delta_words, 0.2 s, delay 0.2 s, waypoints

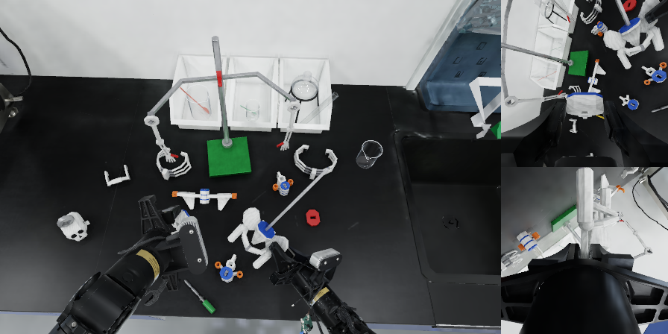R 65 728 184, -56 23 80, -71 -63 -32, 8. L -130 572 185, 21 70 68, 22 64 -73, 43. Camera 839, 0 88 47, 100 0 0

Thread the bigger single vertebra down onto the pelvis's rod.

R down 1 close 8 L right 70 up 64 away 26 tipaway 9 cw 2 tipright 15 close 43
